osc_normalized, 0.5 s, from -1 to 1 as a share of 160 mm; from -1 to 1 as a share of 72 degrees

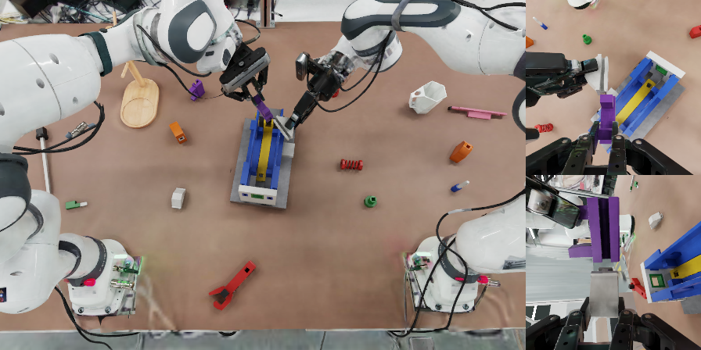R 327 -54 288, -73 63 -27, 26 -11 -96, 32. L 389 38 330, -18 -39 -90, -53 81 -24, 17. Camera -86 22 1039, 34 0 -94, -1 -100 0

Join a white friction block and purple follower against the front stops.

[-0.002, 0.003, -0.003, 0.000, 0.000, 0.000, 1.00, 0.000, 0.000, 0.000, 0.000, 0.000, 0.000, 1.00]
